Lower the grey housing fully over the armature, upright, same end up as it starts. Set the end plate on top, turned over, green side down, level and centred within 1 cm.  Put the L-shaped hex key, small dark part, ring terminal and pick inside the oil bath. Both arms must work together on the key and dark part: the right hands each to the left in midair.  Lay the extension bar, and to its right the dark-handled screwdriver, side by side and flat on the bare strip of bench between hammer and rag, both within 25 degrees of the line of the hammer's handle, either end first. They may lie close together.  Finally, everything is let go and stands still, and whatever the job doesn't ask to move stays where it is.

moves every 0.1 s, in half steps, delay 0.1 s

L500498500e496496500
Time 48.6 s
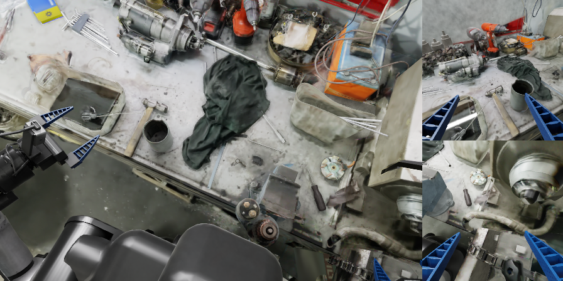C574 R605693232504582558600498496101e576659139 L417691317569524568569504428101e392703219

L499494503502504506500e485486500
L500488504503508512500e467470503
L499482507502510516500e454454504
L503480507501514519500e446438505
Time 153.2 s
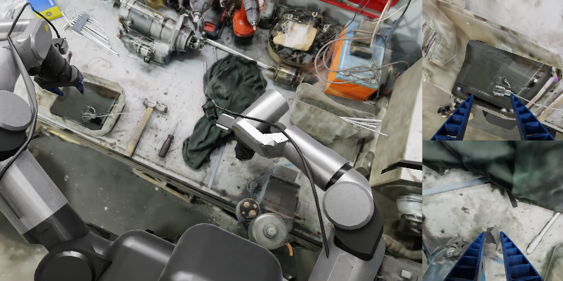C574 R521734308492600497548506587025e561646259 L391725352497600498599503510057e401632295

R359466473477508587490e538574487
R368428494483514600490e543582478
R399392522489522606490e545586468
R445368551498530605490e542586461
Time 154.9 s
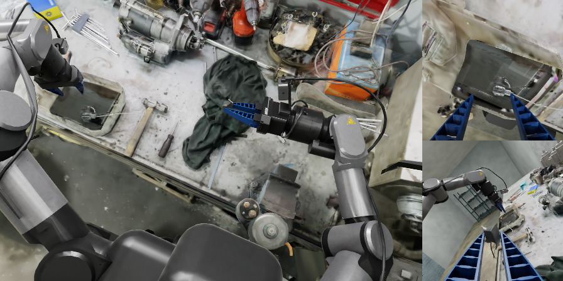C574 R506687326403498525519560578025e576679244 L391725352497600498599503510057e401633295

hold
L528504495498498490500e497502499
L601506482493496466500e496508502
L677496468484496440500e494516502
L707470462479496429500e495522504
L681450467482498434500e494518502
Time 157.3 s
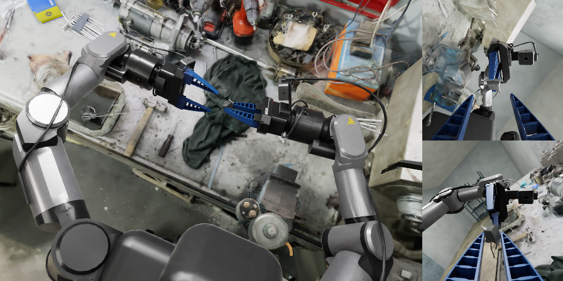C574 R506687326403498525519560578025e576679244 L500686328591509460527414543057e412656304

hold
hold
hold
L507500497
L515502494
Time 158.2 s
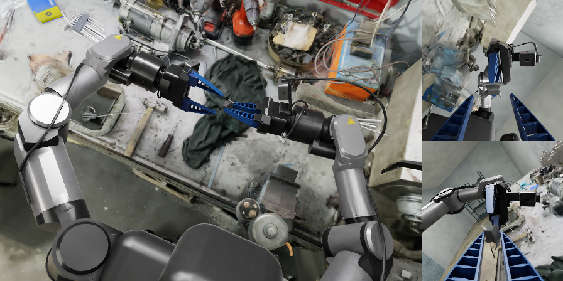C574 R506687326403498525519560578025e576679244 L503687327591509460527414543057e412657304

L512498493
L512498493
L511498495
L509498496
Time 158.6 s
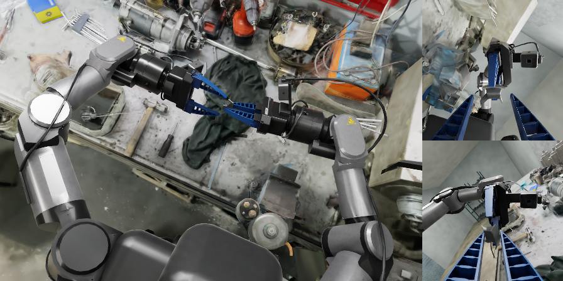C574 R506687326403498525519560578025e576679244 L505687326591509460527414543057e413657304

L509498496
L509498496
L511498495
L511498495
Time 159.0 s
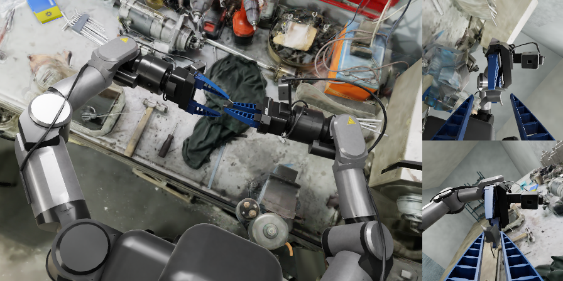C574 R506687326403498525519560578025e576679244 L507687325591509460527414543057e413657304

L508496494
L508498494
L509498496
L509498496
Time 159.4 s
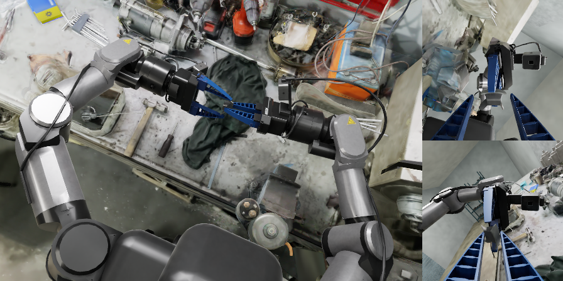C574 R506687326403498525519560578025e576679244 L508687324591509460527414543057e413657304

L509498496e497508497
L506498498502500499460e495508498
L502500499500500500460
L499500498500500500460
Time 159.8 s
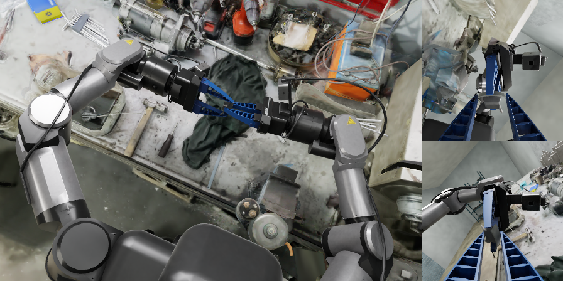C574 R506686326403498526519560578025e576679244 L510687324591509460527414543029e413658304

L500498500500500500471
L500498500500500500471
L500498500500500500471
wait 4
R500502500500500500530
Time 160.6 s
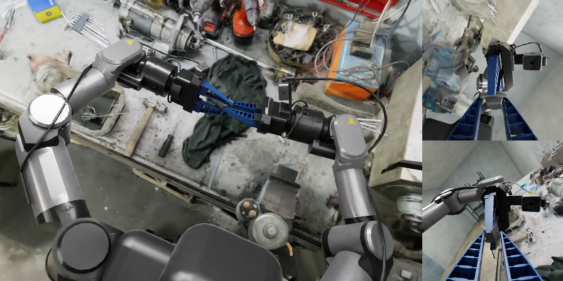C574 R506686326403498526519560578025e576679244 L510687324591509460527414543029e413658304

R500502500500500500530
R501500502500500500523 L500500500500500500475
R500496500500500500505 L500502500500500500475
R497496499 L500502500500500500475
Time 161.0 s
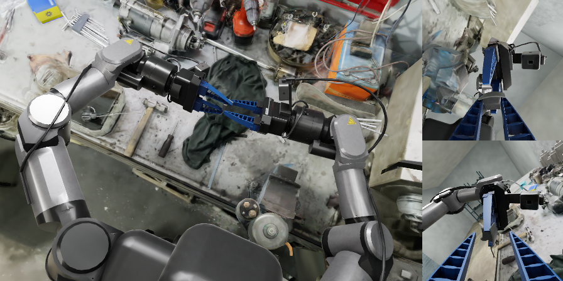C574 R507687326403498526519560577053e576679244 L510687324591509460527414543025e413657304

hold
hold
R536474492
R569452483
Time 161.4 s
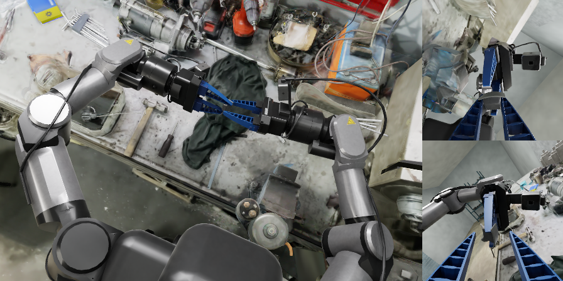C574 R509686325403498525519561577053e578678243 L510687324591509460527414543025e413658304

R574446485503502501474
R561454486503500501474
R534474493500500500486
R512490502
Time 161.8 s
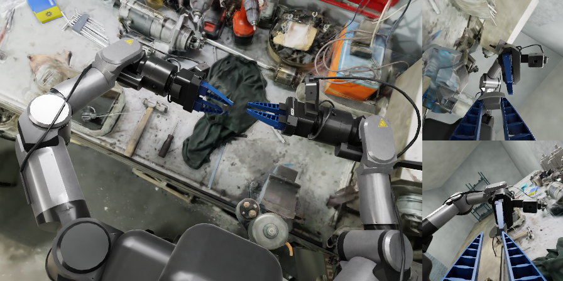C574 R521677322403498526519560577028e582674240 L510687324591509460527414543025e413658304

hold
hold
L496508500503500503490e500498500
L485530500513502512490e498488501
L469560504525506524490e497476499
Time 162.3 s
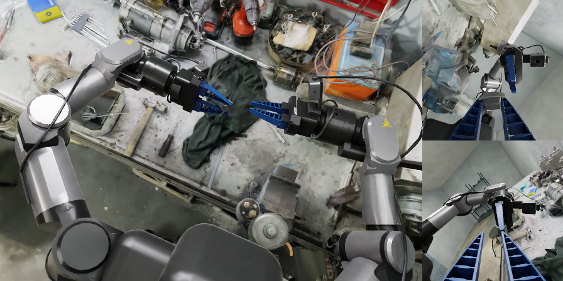C574 R521677322403498526519561577028e583673240 L508690324590514460531413539025e412656304

L447580513536508535490e497468499
L419596524543510543490e492458497
L389602539548512549490e489452494
L360598553553514556490e487450490
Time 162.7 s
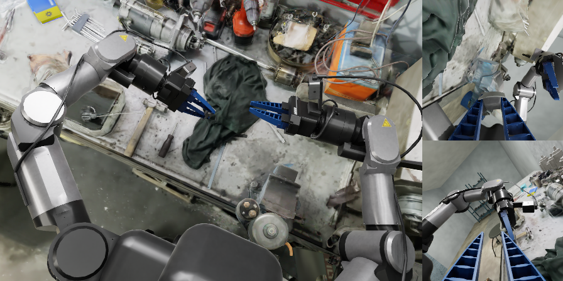C574 R521677322403498526519561577028e583673240 L492710328577552463559420509025e411649303

L332584569552516559490e484448487
L310564574548516558490e483450485
L295542575546516559490e479452481
L291518571541516557490e476456479
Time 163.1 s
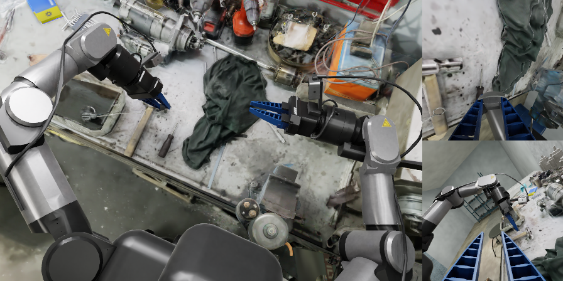C574 R521677322403498526519561577028e583673240 L452726343541589481586455475025e407639300

L304500559532514552490e478462479
L321488548525512546490e482470482
L350480534518510538490e484476483
L388480522511506528490e488484486
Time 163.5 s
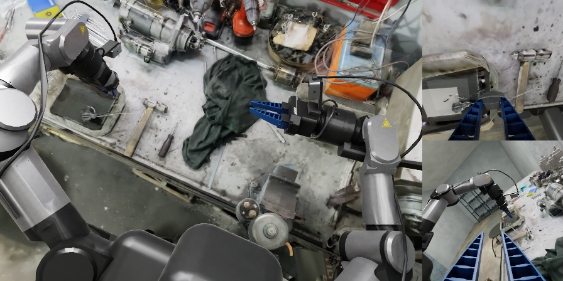C574 R521677322403498526519561577028e583673240 L414725352507600497592492461025e404633297

L434486514507504517490e492490490
L474494506505500507490e496494495
L494498502
hold
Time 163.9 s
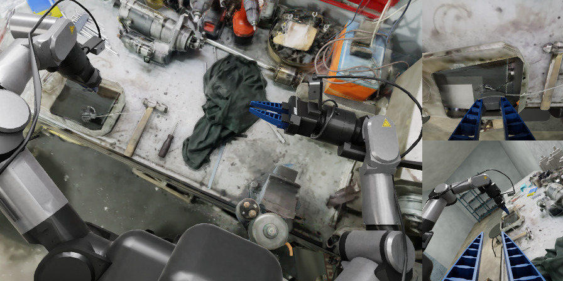C574 R521677322403498526519561577028e583673240 L406723354500600500591500460025e402631295

hold
hold
L501510502
L500522500
L501530497
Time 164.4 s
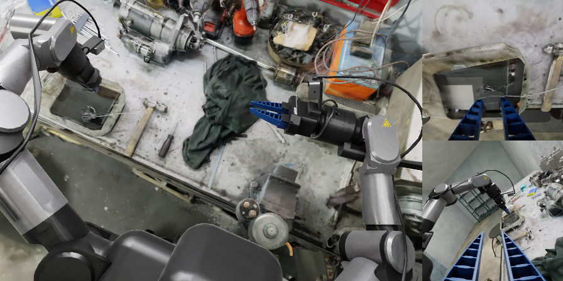C574 R521677322403498526519561577028e583673240 L406725355500600501592501460025e402632296

L501532497
L499532498
L499530498
L502530499
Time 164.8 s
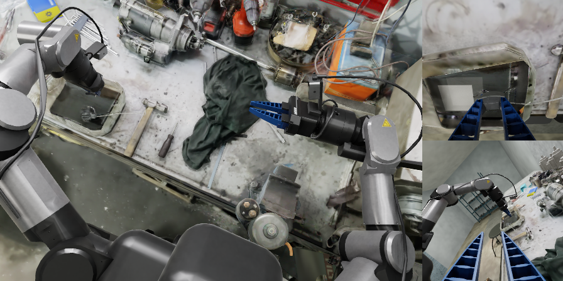C574 R521677322403498526519561577028e583673240 L406731354500600501592501460025e403634297

L502518499
L502518499
L501526502
L502530499
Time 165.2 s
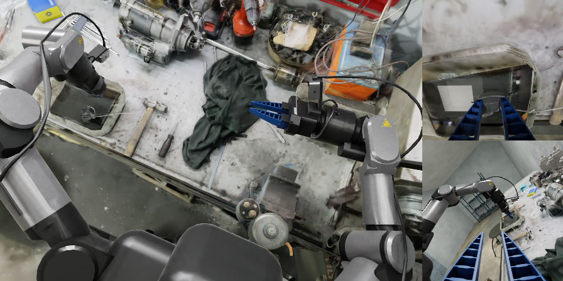C574 R521677322403498526519561577028e583673240 L406736354500600501592500460025e404636298

L500530500
L502530499
L501530497
L502530499
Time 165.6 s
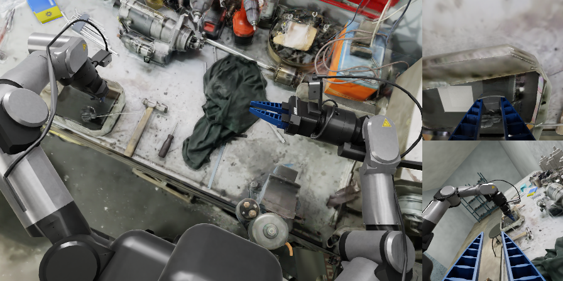C574 R521677322403498526519561577028e583673240 L406742354500600501592500460025e405639299

L500518500
L500506500499502498520
L501502502499500498520
L502502499500500500515
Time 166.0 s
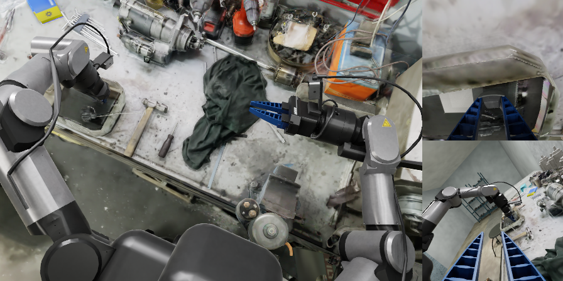C574 R521677322403498526519561577028e583673240 L406744354500600500591500460042e405641300

hold
hold
hold
hold
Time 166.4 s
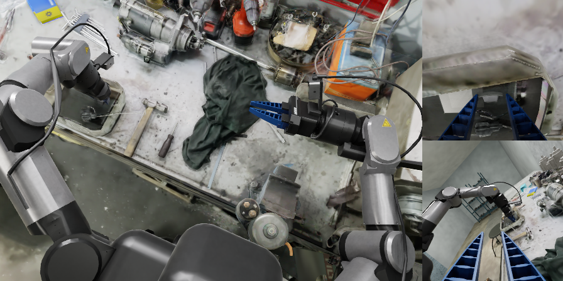C574 R521677322403498526519561577028e583673240 L406744354500600500591500459043e404639299

L499460498
L503418497
L520406485500498496490
L532414467499496492490
L521452478500500494494
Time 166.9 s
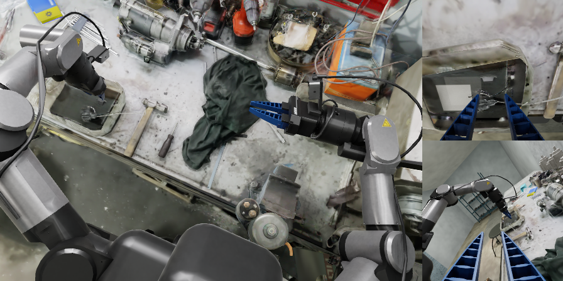C574 R521677322403498526519561577028e583673240 L409727350502600499592498462035e401632295

L509486496
hold
hold
hold
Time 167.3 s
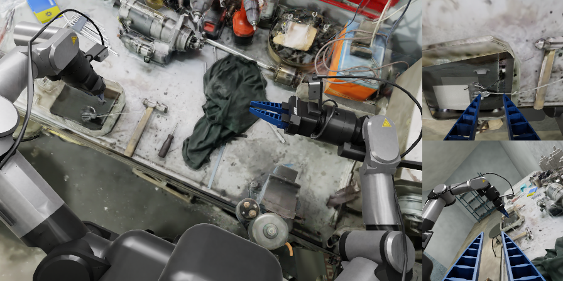C574 R521677322403498526519561577028e583673240 L410725349503600499592497461034e399630293

hold
R493512499498498494500e497496503
R476548499490494480500e494490511
R459594495478492462500e487480521
R458634491471490445500e483472527
R474658485469490430500e477464533
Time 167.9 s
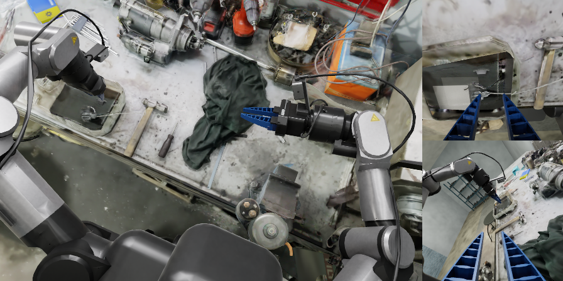C574 R515695321406527519532564569028e581669244 L410725349503600499592497461034e399630293

R507668486469494420500e473458535
R547660489478498414500e471454536
R586640499485502411500e472452531
R614608509493504414500e472452527
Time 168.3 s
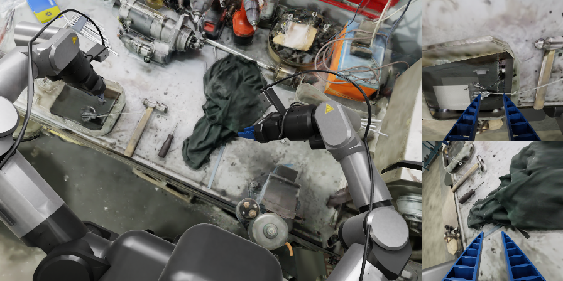C574 R525729320441580510569544558028e576661250 L410725349503600499592497461034e399630293

R625570520500506422500e475456523
R620538524505504433500e479462517
R595516521507502449500e483470511
R555504514505502470500e490482506
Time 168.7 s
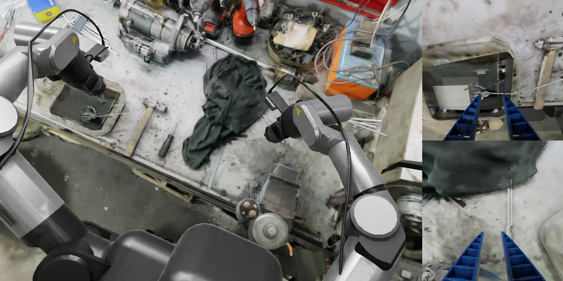C574 R550739325486598514584504555028e572654254 L410725349503600499592497461034e399630293

R521500504500500489500e493494505
hold
hold
R499504498
